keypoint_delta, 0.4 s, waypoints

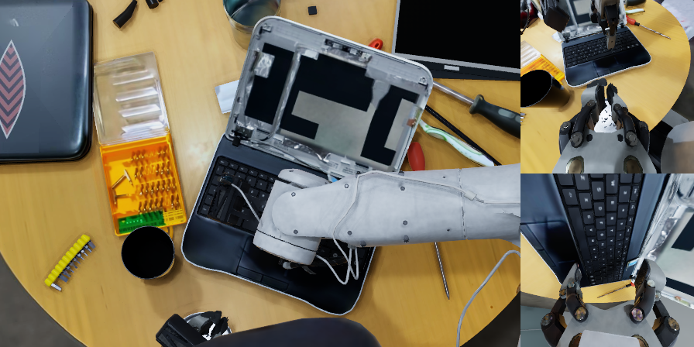R 61 1190 197, 6 98 18, 32 -19 93, 99. L -61 1160 34, 56 39 73, 78 3 -62, 0. Camera 1248, 0 98 21, 100 0 0

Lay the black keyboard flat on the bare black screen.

R498512500498501495501499504 L501501499498499502497499502
